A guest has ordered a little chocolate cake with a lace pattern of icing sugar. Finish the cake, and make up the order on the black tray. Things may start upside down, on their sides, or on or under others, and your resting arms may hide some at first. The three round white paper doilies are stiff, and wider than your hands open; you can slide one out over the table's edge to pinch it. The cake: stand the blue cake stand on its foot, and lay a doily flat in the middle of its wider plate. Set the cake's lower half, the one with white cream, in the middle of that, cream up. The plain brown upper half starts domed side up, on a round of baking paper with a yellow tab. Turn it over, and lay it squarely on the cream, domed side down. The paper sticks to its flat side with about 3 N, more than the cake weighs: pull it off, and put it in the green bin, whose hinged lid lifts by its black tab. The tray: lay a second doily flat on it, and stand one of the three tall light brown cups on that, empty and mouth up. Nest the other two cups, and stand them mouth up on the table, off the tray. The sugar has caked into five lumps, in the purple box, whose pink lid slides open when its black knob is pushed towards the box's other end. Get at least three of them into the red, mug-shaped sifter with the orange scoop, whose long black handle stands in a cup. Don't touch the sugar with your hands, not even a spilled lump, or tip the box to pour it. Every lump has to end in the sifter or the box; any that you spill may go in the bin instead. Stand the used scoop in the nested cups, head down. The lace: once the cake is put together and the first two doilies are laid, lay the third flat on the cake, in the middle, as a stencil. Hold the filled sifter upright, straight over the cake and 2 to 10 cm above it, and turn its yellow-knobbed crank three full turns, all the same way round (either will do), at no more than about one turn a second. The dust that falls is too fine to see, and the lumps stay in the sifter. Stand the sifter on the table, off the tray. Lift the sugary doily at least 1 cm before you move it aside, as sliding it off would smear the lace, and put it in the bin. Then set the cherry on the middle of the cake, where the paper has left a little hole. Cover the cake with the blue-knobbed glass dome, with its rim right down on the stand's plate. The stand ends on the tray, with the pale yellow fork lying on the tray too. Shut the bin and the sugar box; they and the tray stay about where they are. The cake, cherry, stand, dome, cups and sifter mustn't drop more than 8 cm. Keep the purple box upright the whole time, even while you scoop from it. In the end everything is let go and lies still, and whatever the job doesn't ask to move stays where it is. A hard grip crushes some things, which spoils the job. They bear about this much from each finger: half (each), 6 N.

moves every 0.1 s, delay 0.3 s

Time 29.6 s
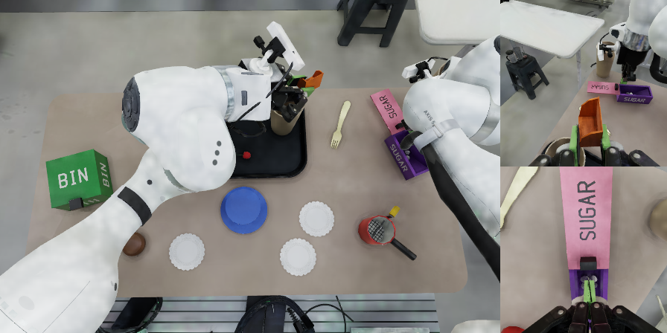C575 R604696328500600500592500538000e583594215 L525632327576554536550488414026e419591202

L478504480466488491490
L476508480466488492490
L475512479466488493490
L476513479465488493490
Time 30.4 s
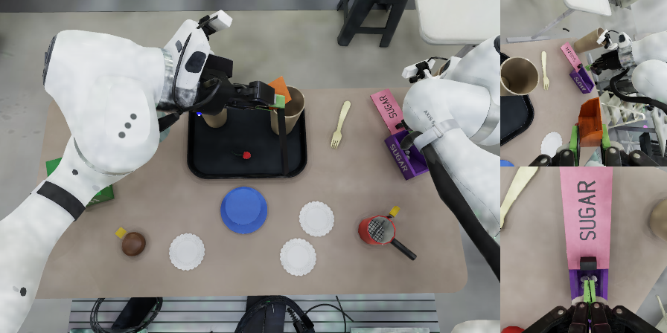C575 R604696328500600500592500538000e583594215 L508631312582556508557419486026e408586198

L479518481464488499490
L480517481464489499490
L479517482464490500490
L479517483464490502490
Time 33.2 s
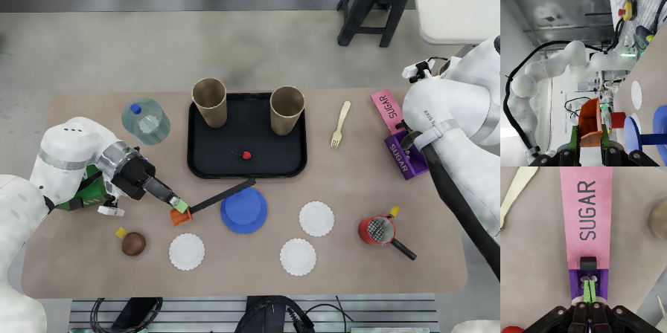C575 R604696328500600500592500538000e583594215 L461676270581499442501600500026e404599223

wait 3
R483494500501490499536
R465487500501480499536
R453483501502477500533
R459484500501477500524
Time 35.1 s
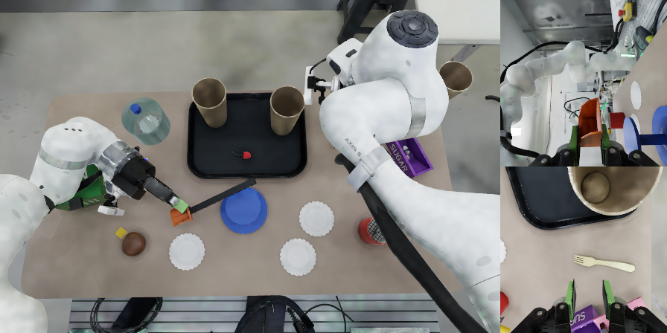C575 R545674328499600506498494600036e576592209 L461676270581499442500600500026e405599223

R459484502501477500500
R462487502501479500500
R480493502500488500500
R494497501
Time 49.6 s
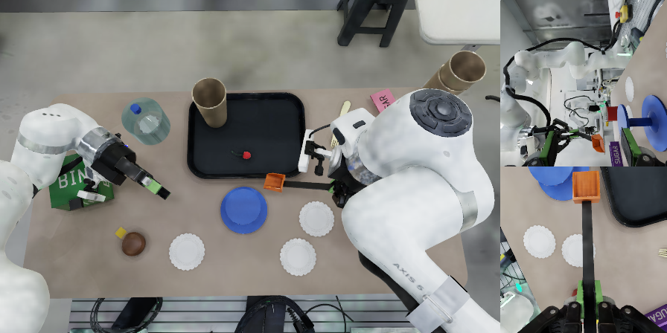C575 R552667282492599492535510593014e599581176 L449676279581500442500600500075e401604229

R553499500498517494490
R555500500498517495490
R555500500497517494490
R554500500497517494490
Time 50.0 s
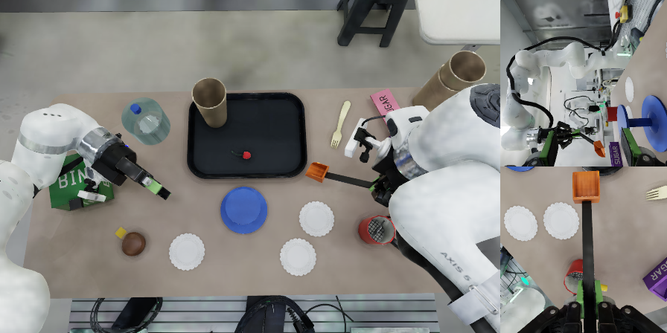C575 R571667282498600491556509582014e602581173 L449677279581500442500600500075e401604229

R553499501498517494490
R553499502498517495490
R555499501497517495490
R556499501497518494490
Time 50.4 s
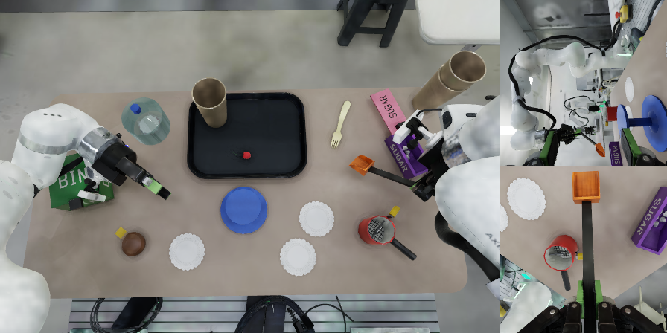C575 R597667282503599487578506562014e603581173 L449677279581500442500600500075e401604229

R550499502498516494490
R543500501498513495490
R523499501498507498490
R507499501
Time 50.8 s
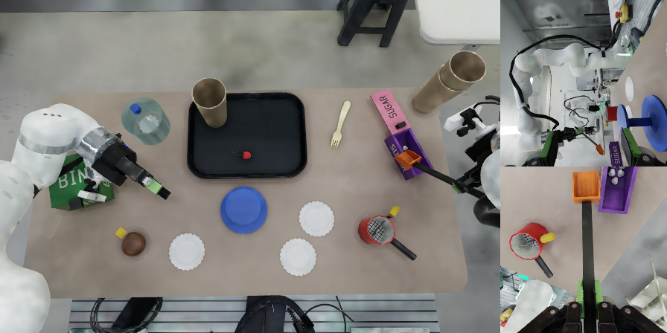C575 R617667282506598483590502543014e603581175 L449677279581500442500600500075e401604229

R497499501
hold
hold
hold
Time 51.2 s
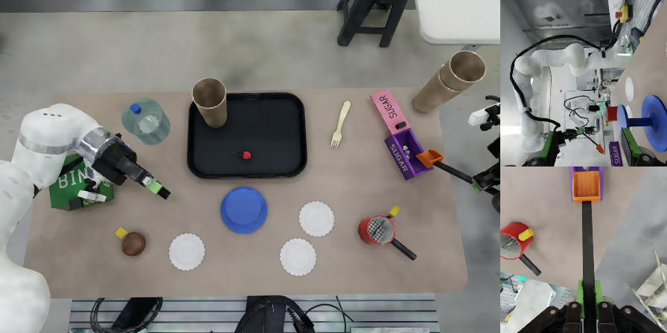C575 R622667282507598481593501538014e603581178 L449677279581500442500600500075e401604229

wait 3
R497504509493500496490
R494508517485500493490
R491512526479499491490
R492511526480499492490
R496513516488500495490
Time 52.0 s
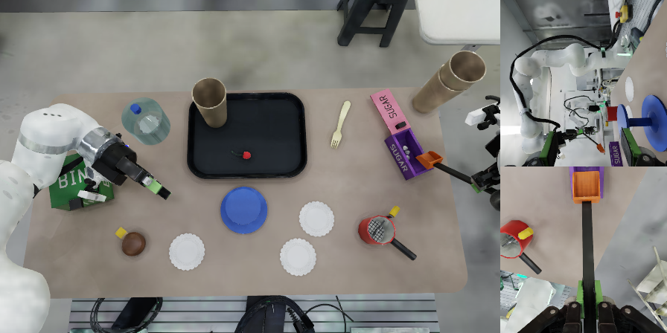C575 R621669286513594468592500538014e600584189 L449677279581500442500600500075e401604229

R497520510494500497490
R501524499506500503490
R503523494515500506490
R504519489521500509490
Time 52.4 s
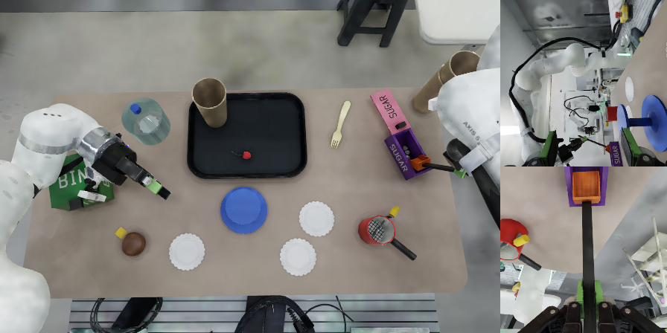C575 R619675292520586453592499538014e596587204 L449677279581500442500600500075e401604229

R503521488520500508490
R500526497519500508490
R500527498519500508490
R500525498520499508490
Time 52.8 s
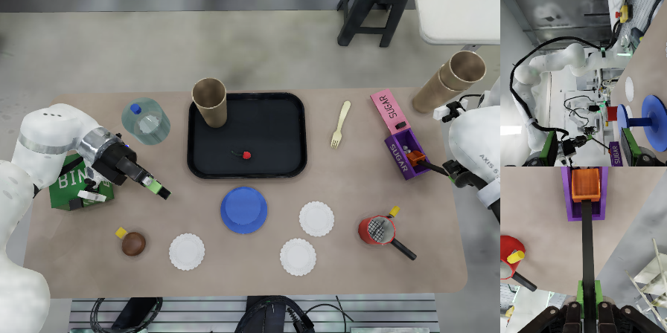C575 R620683289511596476592499538014e600583192 L449677279581500442500600500075e401604229

R500524497520499507490
R499523500519500507490
R499520502519500508490
R500516502519500508490
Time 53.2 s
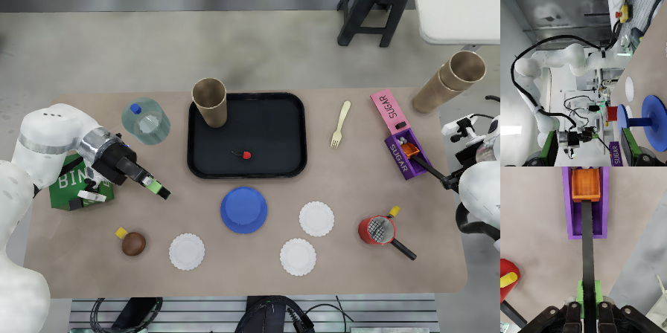C575 R620694289499600506592499538014e604581177 L449677279581500442500600500075e401604229

R500513500518500507490
R499507499510500504490
R498502500503500501490
R499498502
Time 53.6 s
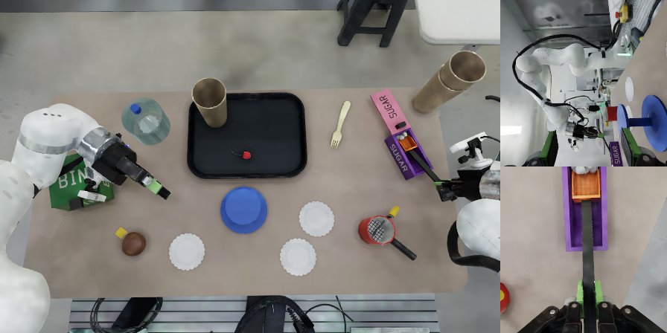C575 R620699289490595529593499538014e607581171 L449677279581500442500600500075e401604229

hold
hold
hold
hold
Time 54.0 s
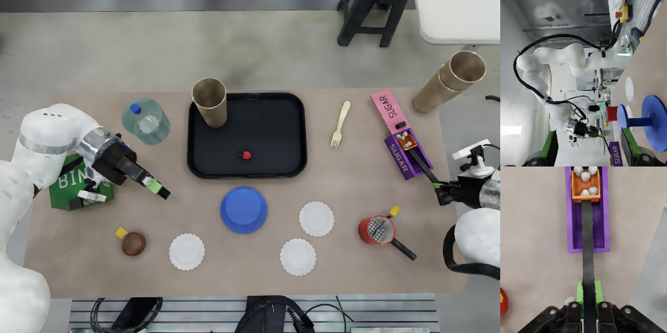C575 R619700289488594531593499538014e608582169 L449677279581500442500600500075e401604229

hold
hold
hold
hold
hold
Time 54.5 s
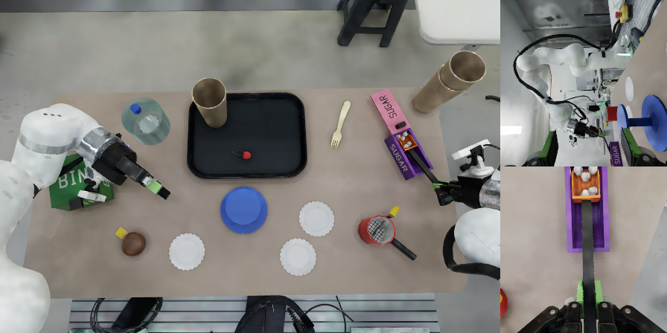C575 R620700289489594531593499538014e608582169 L449677279581500442500600500075e401604229

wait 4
R501504499504500502490
R501507499508500503490
R500511498511499505490
R498510498512499505490
R501506496513499506490
R502502492513500506490
R500500493508500505490
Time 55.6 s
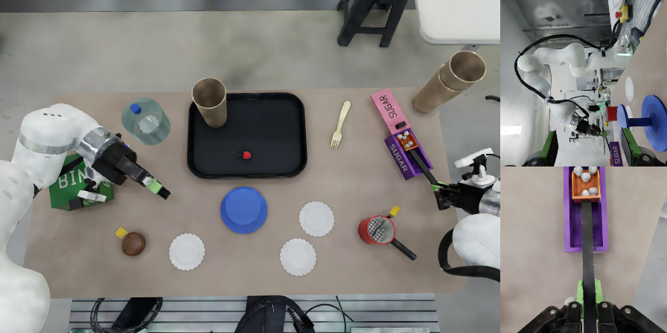C575 R620703289484589543593498538014e613583167 L449677279581500442500600500075e401604229

R498500498503499502490
R498500502
R499500502
hold
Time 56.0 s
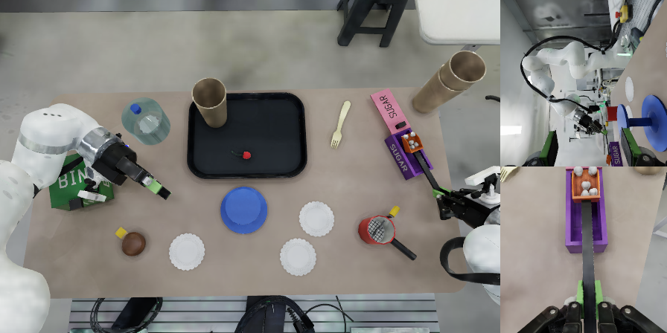C575 R621704286480582553593499537014e622585163 L449677279581500442500600500075e401604229

hold
hold
hold
hold
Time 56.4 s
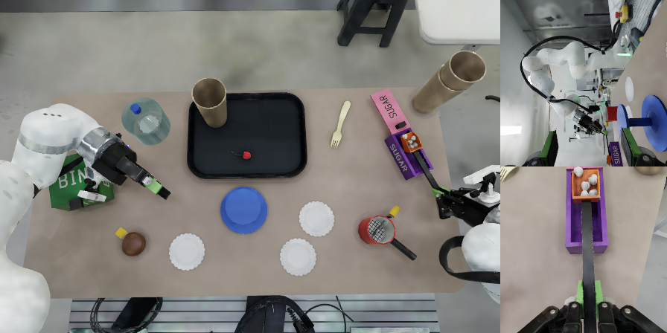C575 R621704287480582553593499538014e622585164 L449677279581500442500600500075e401604229

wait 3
R500484496500497500490
R500467492500494500490
R503463478499486500490
R504473466499479500490
R504483461499477500490
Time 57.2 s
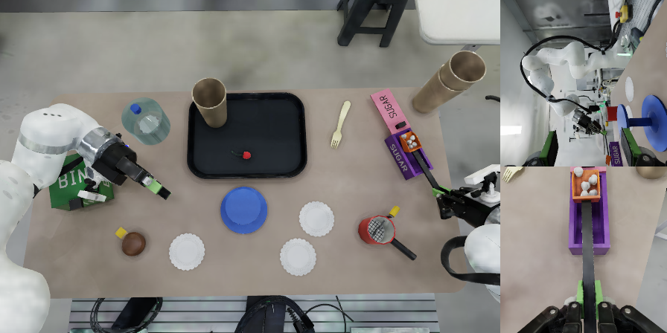C575 R621698286477582552591499542014e621586157 L449677279581500442500600500075e401604229

R506484461499478499490
R505490457499476499490
R506494454499475500490
R506504455499475500490
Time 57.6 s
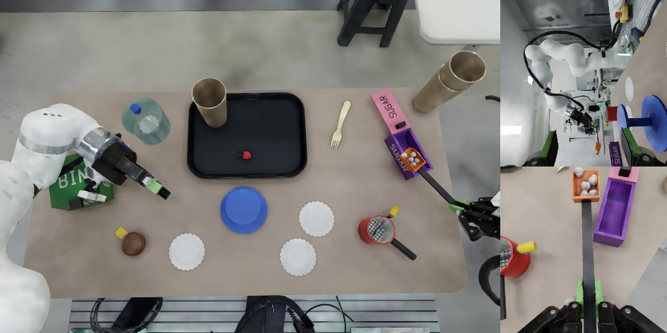C575 R622688269461583540570498572014e619593136 L449677279581500442500600500075e401604229

R507511457499476499490
R504521471499479499490
R504525482499482499490
R502517494499490499490
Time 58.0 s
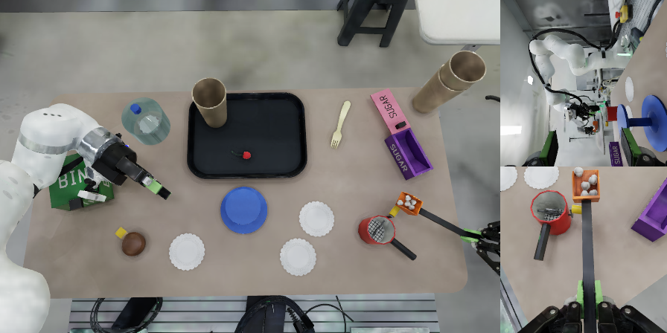C575 R624690252449583523539498592014e620597130 L449677279581500442500600500075e401604229

R502506500
R502498501
hold
hold
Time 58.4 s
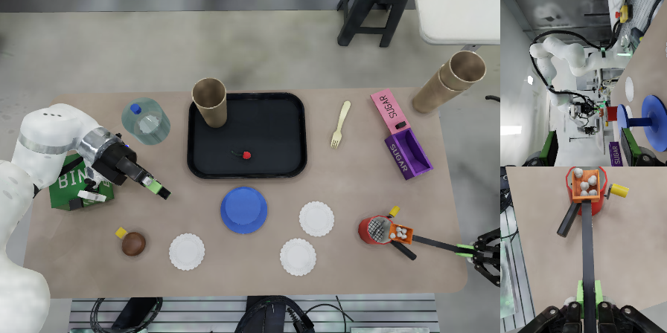C575 R624695249447583516527499596014e623597132 L449677279581500442500600500075e401604229

hold
hold
R500491499497501490490
R500481499494501482490
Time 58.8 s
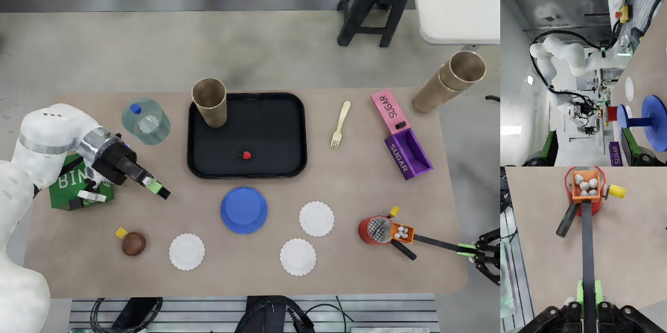C575 R624695249447583516528499596014e621597131 L449677279581500442500600500075e401604229

R494473500493500477490
R491475500493500479490
R491475502494500479490
R491474502494500479490
R488474503494501479490
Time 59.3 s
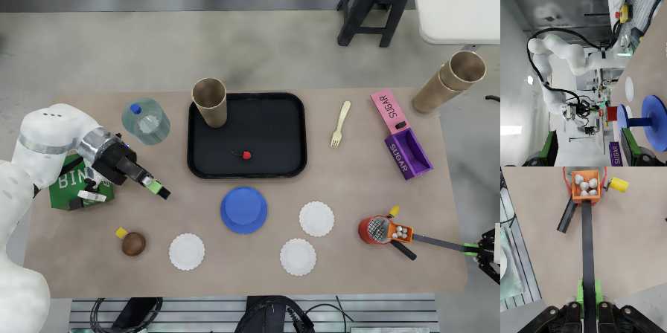C575 R623686249473596509527499596014e614596129 L449677279581500442500600500075e401604229

R484476504493501478490
R480477506493500478490
R480477507493500479490
R481477507494501480490
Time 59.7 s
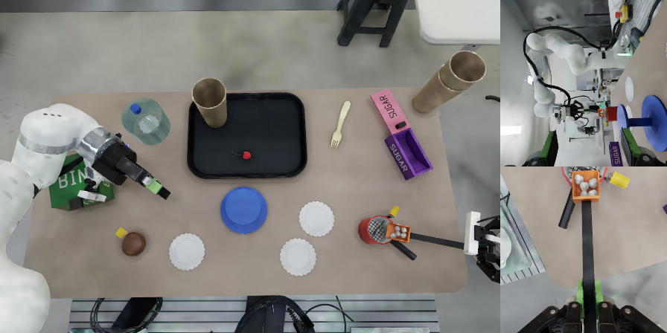C575 R616675250508600500527498596014e607593132 L449677279581500442500600500075e401604229

R482478506494501480490
R488487504497500489490
R497495502499500497490
R504499499
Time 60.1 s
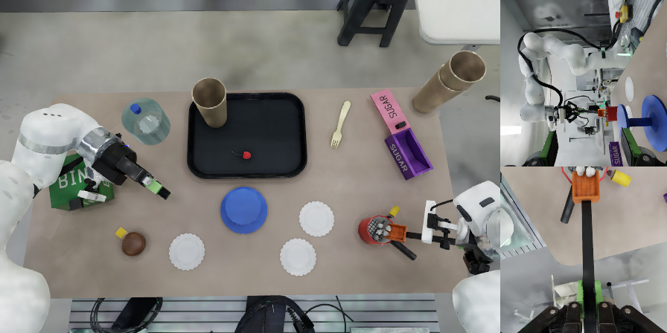C575 R609668253533594492527498596014e603589138 L449677279581500442500600500075e401604229

hold
hold
hold
hold
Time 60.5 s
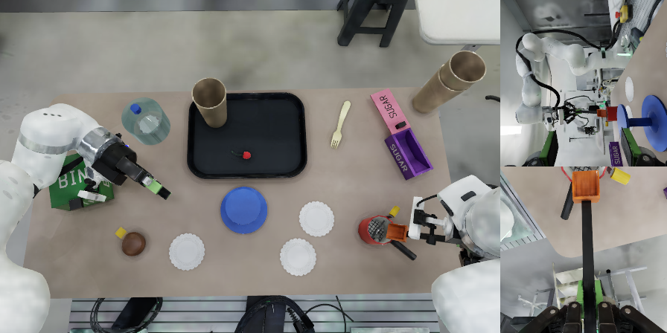C575 R609666253536593491527499596014e601588141 L449677279581500442500600500075e401604229

hold
hold
hold
hold
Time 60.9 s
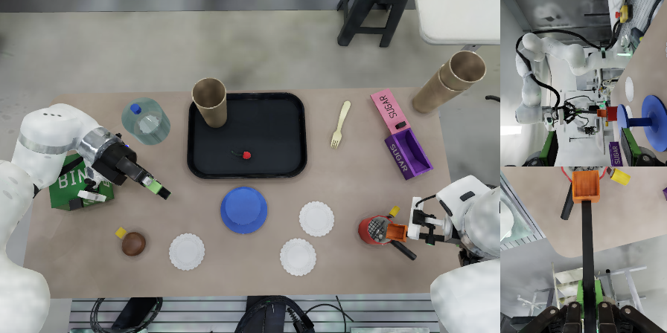C575 R609666253536593491527499596014e601588141 L449677279581500442500600500075e401604229

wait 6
R505487518500497498490
R509474535500494495490
R512467549499494493490
R512469549498494493490
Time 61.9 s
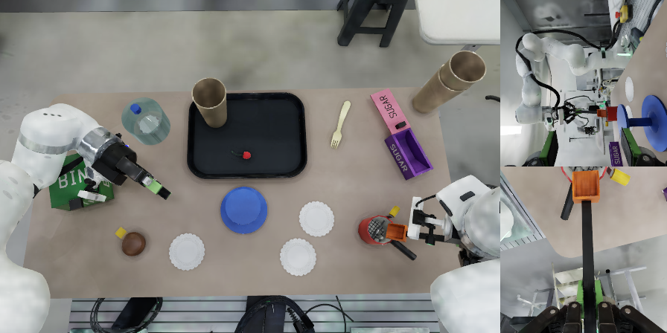C575 R609665255537593493525498597014e601586144 L449677279581500442500600500075e401604229

R514468553499493493490
R515466556499492493490
R516468560498492492490
R515471561498492492490
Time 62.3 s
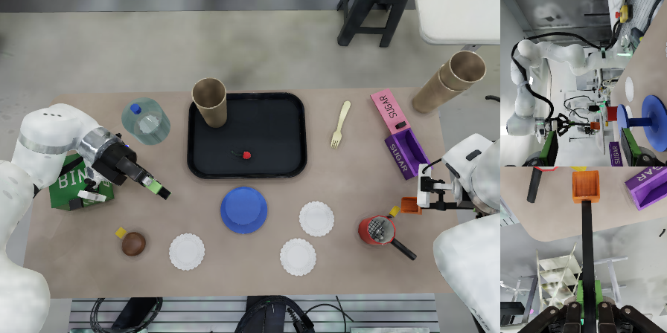C575 R615650279548588498513495599014e599582162 L449677279581500442500600500075e401604229

R515471561499492492490
R516471561499492492490
R516473562499492492490
R516475563499492492490
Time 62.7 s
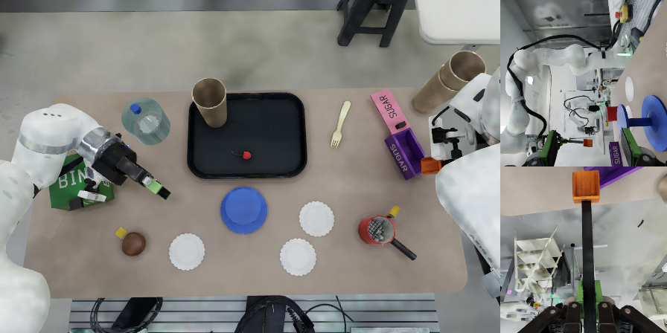C575 R621638304558582504500495600014e596582182 L449677279581500442500600500075e401604229

R516476563499492492490
R517476563499492493490
R517478565499492493490
R517479566499492493490
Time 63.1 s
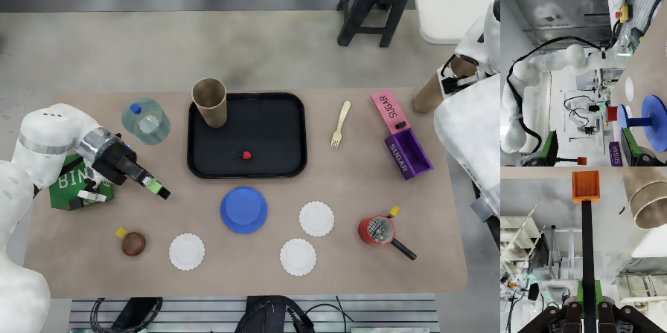C575 R627627329566574512487496599014e595587203 L449677279581500442500600500075e401604229

R514482556499493494490
R512486546499495495490
R506492523499498497490
R502498507
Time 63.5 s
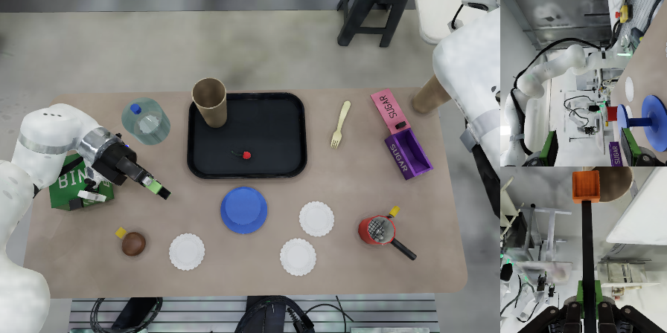C575 R633619354572567519475499597014e593597221 L449677279581500442500600500075e401604229

R500501497
R501500498
R501502500
R501503500
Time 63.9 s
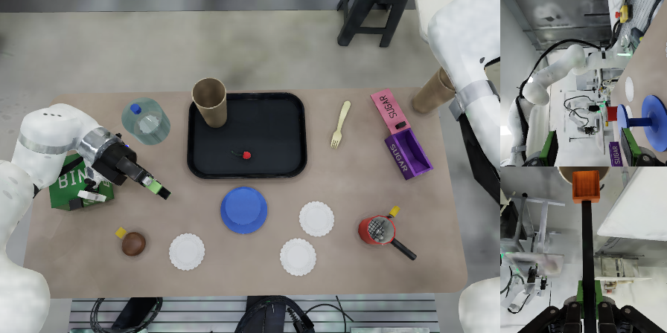C575 R634617358573566520474499597014e593603229 L449677279581500442500600500075e401604229

hold
hold
hold
hold
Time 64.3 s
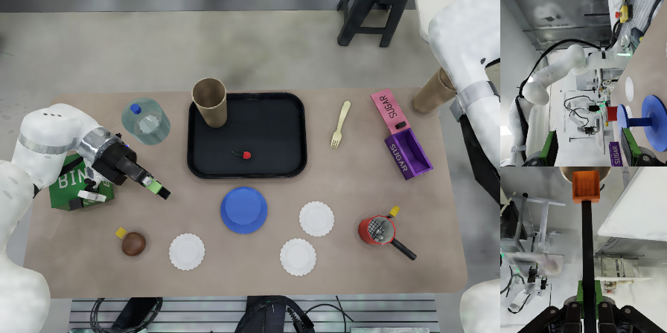C575 R634618358573566519475500597014e593603228 L449677279581500442500600500075e401604229

R500518500
R500536501500499501490
R502550502500499502490
R505548501501500503490
R505546500500500503490
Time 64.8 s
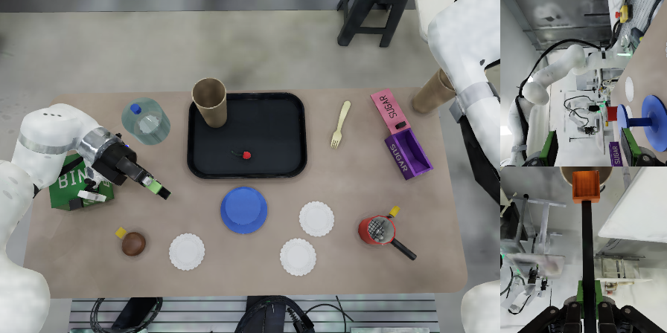C575 R634628358572567519474500597014e594601227 L449677279581500442500600500075e401604229

R504547501500500503490
R504547501500500503490
R504546501
R504535501500500502490
